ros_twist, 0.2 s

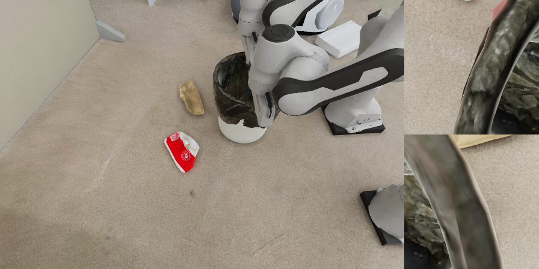R 412 -327 250, -2 10 -99, -3 -99 -10, 4. L 423 -91 247, -1 -9 -100, 0 -100 9, 4. Camera 629 442 867, -3 -58 -82, -100 7 -1

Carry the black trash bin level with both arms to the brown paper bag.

right_twist: {linear: {x: 0.000, y: 0.000, z: 0.000}, angular: {x: 0.00, y: 0.01, z: 0.00}}
right_gripper: {position: 0.000}
left_twist: {linear: {x: 0.000, y: 0.000, z: 0.000}, angular: {x: 0.00, y: 0.00, z: 0.00}}
left_gripper: {position: 0.000}
